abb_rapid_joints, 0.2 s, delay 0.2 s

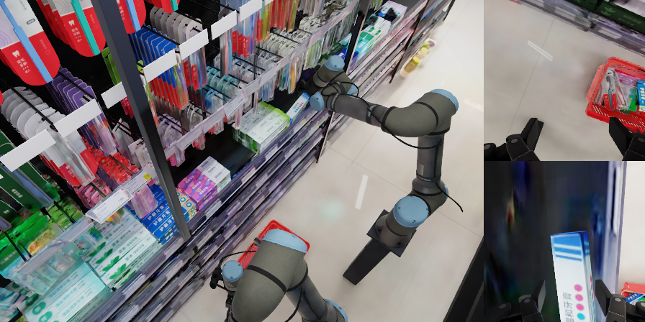R joints -101 -115 -88 -46 96 78, 694 -603 848, 37 0 -93, -93 -1 -37, 67. L joints -80 -121 -142 -9 91 -13, 380 287 531, 0 0 -100, 39 -92 0, 88. Camera 112 540 2054, 38 -43 -82, -75 -66 0
T_ROB_R: MoveAbsJ [-101.5,-114.8,-87.7,-45.7,95.9,78.5], vmax, fine, tool0;
T_ROB_R: g_MoveTo 66.6;
T_ROB_L: MoveAbsJ [-79.5,-120.7,-142.0,-8.7,90.6,-13.0], vmax, fine, tool0;
T_ROB_L: g_MoveTo 87.6;

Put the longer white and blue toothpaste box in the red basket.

T_ROB_R: MoveAbsJ [-98.3,-117.4,-83.7,-54.3,93.8,80.3], vmax, fine, tool0;
T_ROB_R: g_MoveTo 59.4;
T_ROB_L: g_MoveTo 87.2;
